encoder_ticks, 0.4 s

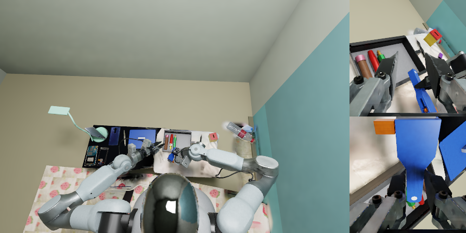R joints -1 48 -66 108 -28 -7 -42, 374 23 127, 17 48 -86, 41 76 51, 20. L joints 63 -26 2 -118 -74 13 2, 412 99 236, 56 -67 -48, -52 -74 43, 31. Camera 73 -12 1376, 43 3 -90, 5 -100 -1
2042,2598,1302,3274,1730,1973,1571,20,2764,1756,2074,703,1205,2201,2068,31

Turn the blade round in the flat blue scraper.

1839,2523,1523,3301,2072,1747,1706,0,2748,1735,2084,665,1186,2241,2044,33
